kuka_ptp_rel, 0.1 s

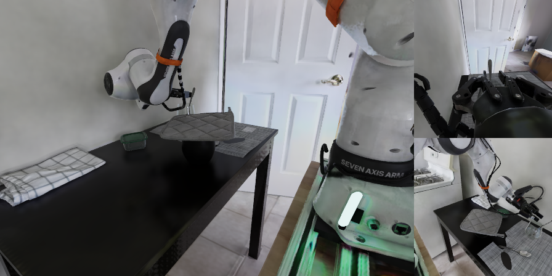R joints -2 48 -2 -90 -79 100 -42, 643 -288 154, -8 -97 -23, -100 8 0, 38. Camera 43 452 334, 51 -77 -37, -83 -55 0

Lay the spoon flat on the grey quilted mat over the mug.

PTP_REL {A1 -2.17, A2 -5.47, A3 1.01, A4 -5.36, A5 2.45, A6 4.31, A7 -3.72}
GRIP(37.1)
